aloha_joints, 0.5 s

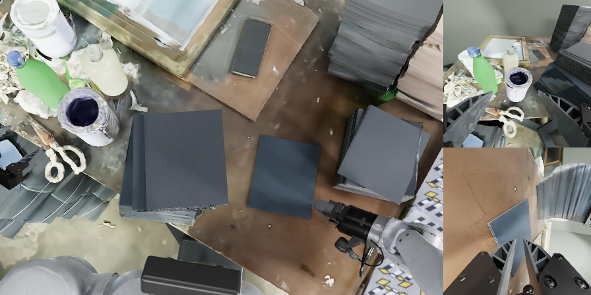R joints -12 8 -41 -109 -61 -29 -31, 241 -226 48, 33 81 -49, 18 46 87, 12. L joints -1 56 6 -128 -63 24 -45, 245 395 242, 74 -33 -59, -38 -92 3, 83. Camera 109 -26 1010, 24 4 -97, 16 -99 0
[-0.016, 0.970, 0.107, -2.233, -1.095, 0.427, -0.791, 1.00, -0.207, 0.136, -0.716, -1.909, -1.061, -0.499, -0.534, 0.14]

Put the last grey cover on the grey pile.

[-0.016, 0.970, 0.107, -2.233, -1.095, 0.427, -0.791, 1.00, -0.201, 0.112, -0.744, -2.030, -1.069, -0.452, -0.777, 0.20]
